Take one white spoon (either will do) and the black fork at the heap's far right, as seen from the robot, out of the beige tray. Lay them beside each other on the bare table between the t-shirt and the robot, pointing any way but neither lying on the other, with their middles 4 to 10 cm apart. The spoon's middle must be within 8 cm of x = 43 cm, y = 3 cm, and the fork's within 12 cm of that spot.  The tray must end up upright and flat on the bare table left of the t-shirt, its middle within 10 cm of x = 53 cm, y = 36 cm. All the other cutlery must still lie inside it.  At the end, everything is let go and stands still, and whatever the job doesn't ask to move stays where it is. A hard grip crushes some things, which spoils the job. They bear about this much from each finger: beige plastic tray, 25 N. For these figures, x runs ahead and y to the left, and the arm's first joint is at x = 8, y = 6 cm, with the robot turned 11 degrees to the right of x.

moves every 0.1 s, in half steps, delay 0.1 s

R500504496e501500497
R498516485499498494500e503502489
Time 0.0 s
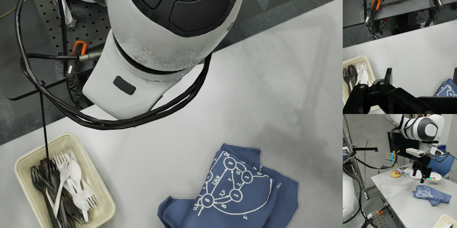C570 R489620311488595530597505522088e456509393

R492534467497494488500e504504475
R483556447497490479500e506506459
R470578429494488471500e508508442
R456596414492486467500e508514428
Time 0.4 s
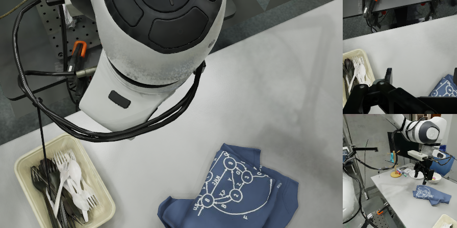C570 R489625306492596527597501525088e456510390

R438608402488484468500e507518417
R419616397483482471500e505522409
R398622398476482475500e503528406
R378622403473482481500e498532406
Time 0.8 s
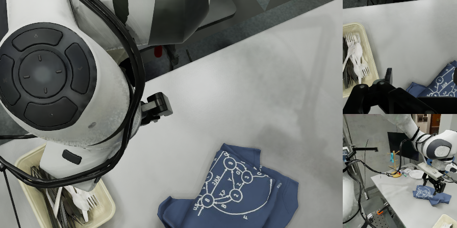C570 R479640292505598519594488533088e457512379

R358620412471482489500e495534408
R342612426470482497500e489538411
R334604442473482505500e488540417
R334592458476484510500e486538425
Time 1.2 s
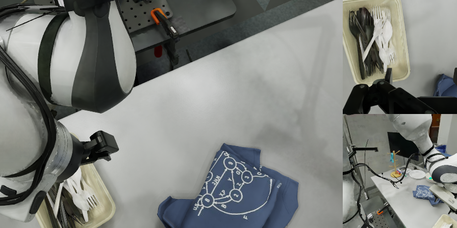C570 R457658279509599505590490542088e456517366

R342580472478484513500e485536435
R361564484481486516500e486532445
R387548493488488514500e487526459
R424530496492490510500e491518473
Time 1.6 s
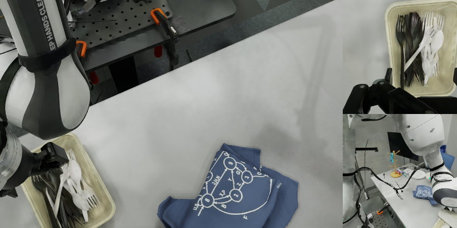C570 R433670276502600495588501548088e454522357

R460514496494494506500e496510486
R483502494497496502500
R494498494
R497496495
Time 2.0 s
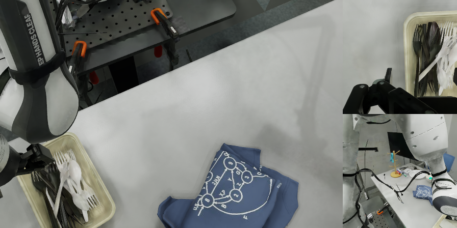C570 R426673276499600493587505550088e453524354

R497496495
R497496495
R497496495
R497496495
R497496495
R497496495
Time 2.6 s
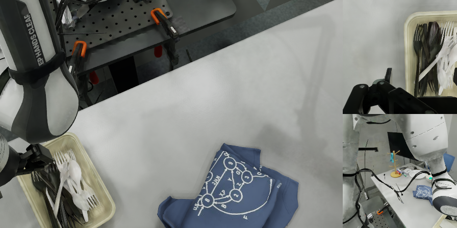C570 R426673276499600492586505551088e453524354

R498496497
R498498497
hold
hold
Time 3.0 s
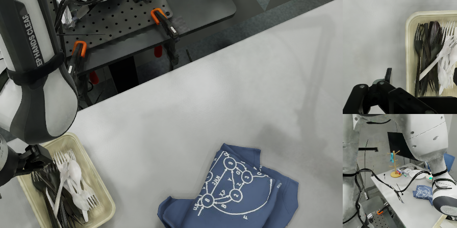C570 R426673275499600492586505551088e453524354

R501512495499500498460
R505528492499500498460
R507542489500498500460
R509554488500498500460
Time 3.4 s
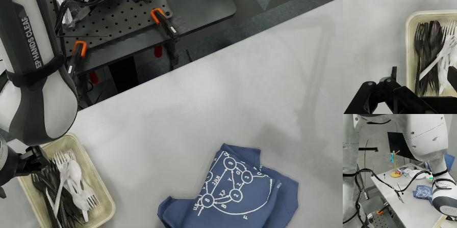C570 R426674275499600491586505551070e453525353

R510560485500500500460
R509562483500500500460
R504546484500500500464
R504542484500500500474
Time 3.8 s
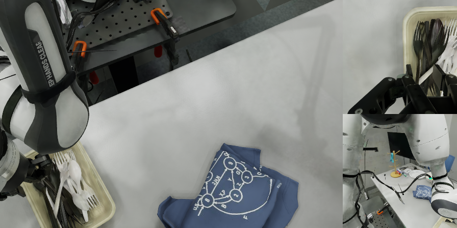C570 R428681274499600492586506551031e454528348

R504538484499500498484
R505536485499500498494
R505530488
R505526488
